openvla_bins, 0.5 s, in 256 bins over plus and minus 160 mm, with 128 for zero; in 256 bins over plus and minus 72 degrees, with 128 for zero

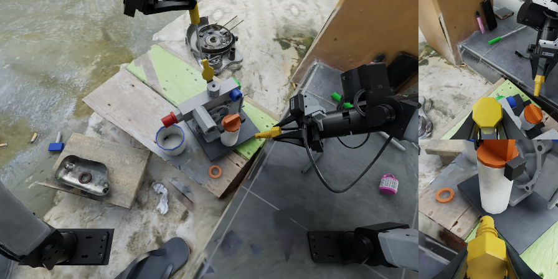R 173 -17 484, -82 14 56, 12 -91 40, 28. L -35 -225 308, 86 6 51, 15 92 -36, 15. Camera 692, 0 -39 -92

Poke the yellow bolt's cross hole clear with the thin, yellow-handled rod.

128 128 128 128 128 128 0 133 133 123 128 128 128 0
